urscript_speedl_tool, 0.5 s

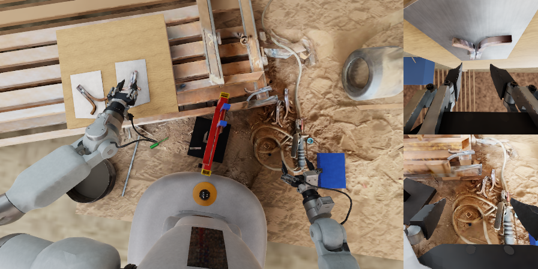R 371 970 -19, -11 60 79, 99 2 13, 92. L -268 880 271, 10 58 81, -99 0 12, 42. Camera 1233, 0 100 8, 100 0 0

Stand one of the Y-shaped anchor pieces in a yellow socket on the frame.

speedl(in_tool([0.000, 0.000, 0.000, 0.00, 0.00, 0.00]), a=5) # right
rq_move(0) # right
speedl(in_tool([0.021, 0.000, 0.055, -0.01, 0.02, 0.01]), a=5) # left
rq_move(139) # left
